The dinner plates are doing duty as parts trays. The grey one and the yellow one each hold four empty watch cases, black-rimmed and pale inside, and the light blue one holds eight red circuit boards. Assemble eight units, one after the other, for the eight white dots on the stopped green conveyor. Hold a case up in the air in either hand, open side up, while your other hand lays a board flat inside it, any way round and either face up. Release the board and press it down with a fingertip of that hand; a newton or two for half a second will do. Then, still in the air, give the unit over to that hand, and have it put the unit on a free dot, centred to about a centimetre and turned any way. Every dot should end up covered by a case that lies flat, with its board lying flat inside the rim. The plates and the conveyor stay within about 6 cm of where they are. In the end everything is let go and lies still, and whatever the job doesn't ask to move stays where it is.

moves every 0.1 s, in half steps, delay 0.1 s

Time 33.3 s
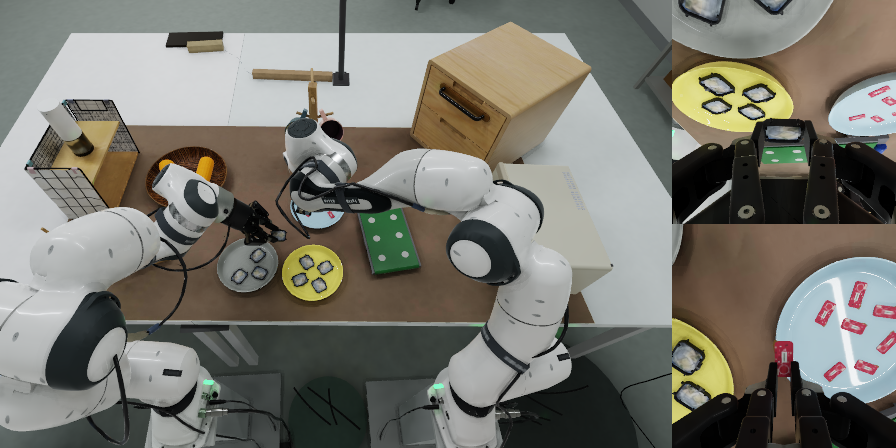C558 R484735407499600501526499596013e574637330 L463733385565576500499500600037e405622284

R451436408496464498490
R470448431496474498490
R474462439496478496490
R478470445496480496490
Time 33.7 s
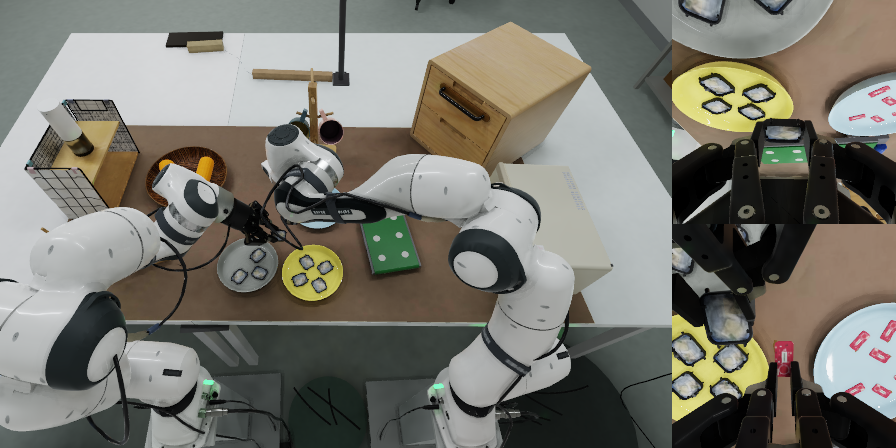C558 R475730395499600501510499600013e572636327 L463733385565576500499500600037e405622284

R476476447496482496490
R481476455496486496490
R485484466496490496490
R489492478498494496490
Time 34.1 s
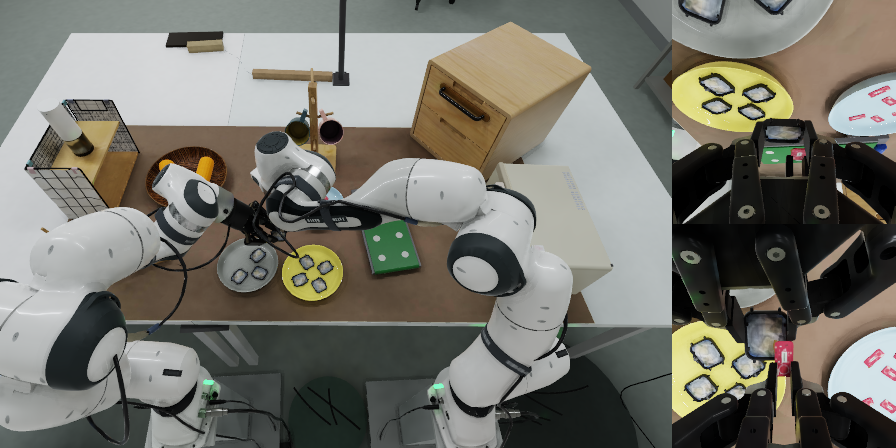C558 R470729389499600500502500600013e570636325 L463733385565576500499500600037e405622284

R491496484
R494492490
R498486494
R500480500
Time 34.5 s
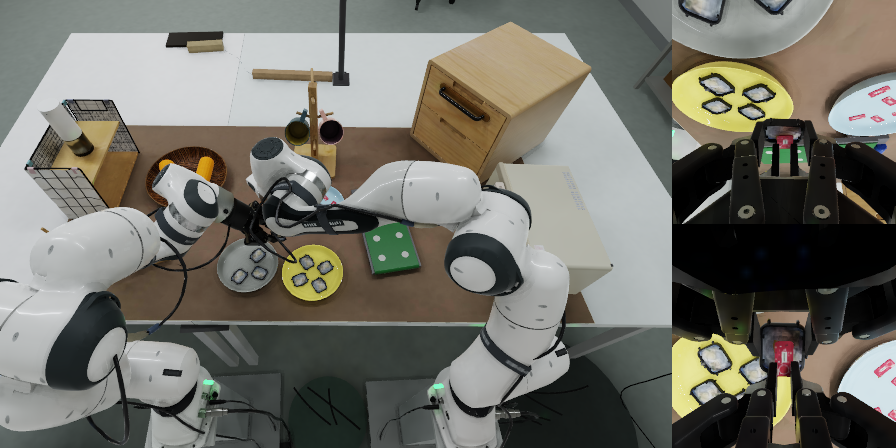C558 R468732386500600499500501600013e569636326 L463733385565576500499500600037e405622284

R502476502
R502476502
R500476502
R502478500
R502488498
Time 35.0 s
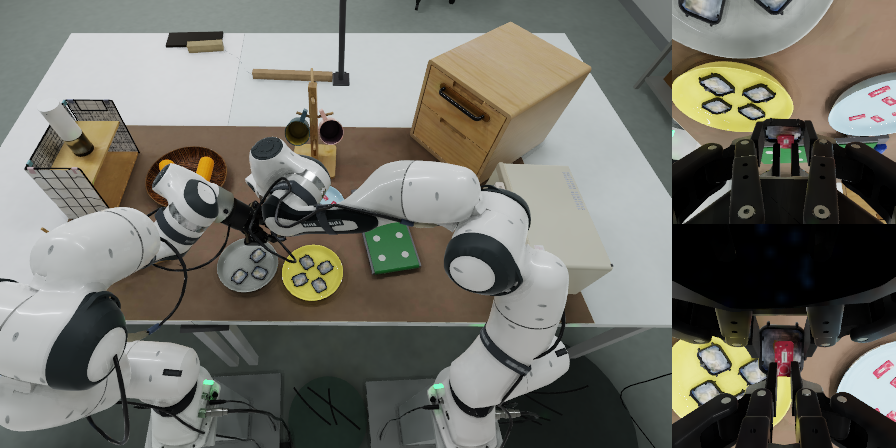C558 R468731387500600500500500600013e569636326 L463733385565576500499500600037e405622284

R504500496
R504506496
R504514496
R504520496
R504518496
